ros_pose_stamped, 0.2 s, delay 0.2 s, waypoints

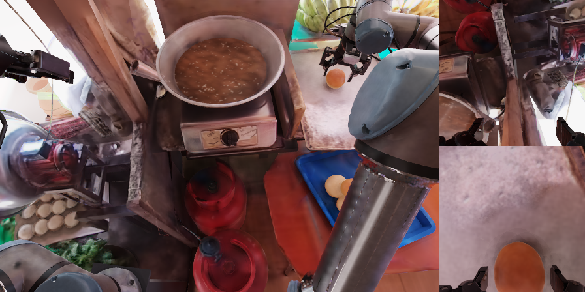R 745 -305 153, 0 0 -100, 27 96 0, 77. L 377 372 498, 46 1 -89, -3 100 0, 88. Camera 80 -1 842, 46 10 -88, 11 -99 -5
right_pose: {position: {x: 0.7450, y: -0.3048, z: 0.1531}, orientation: {x: 0.138, y: 0.990, z: -0.002, w: 0.003}}
right_gripper: {position: 0.0768}
left_pose: {position: {x: 0.3774, y: 0.3719, z: 0.4977}, orientation: {x: -0.013, y: 0.971, z: 0.002, w: 0.237}}
left_gripper: {position: 0.0876}

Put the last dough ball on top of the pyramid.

right_pose: {position: {x: 0.7441, y: -0.3048, z: 0.1367}, orientation: {x: 0.130, y: 0.991, z: -0.001, w: 0.002}}
right_gripper: {position: 0.0436}
